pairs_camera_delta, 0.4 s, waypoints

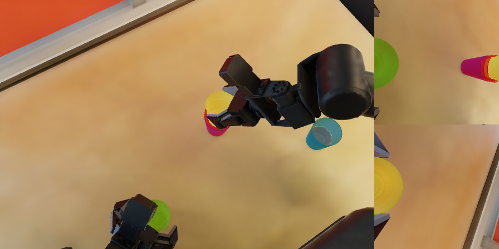R 76 -47 787, -56 -4 83, 49 -82 30, 74. L -74 200 749, 32 -26 91, 87 46 -17, 107. Camera 868, 0 -34 -94

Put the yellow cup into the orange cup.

R: position x=+0 y=+9 z=+16 rotation rx=-0.4 ry=+0.2 rz=-0.1 grip=-11 | L: position x=+0 y=+0 z=+0
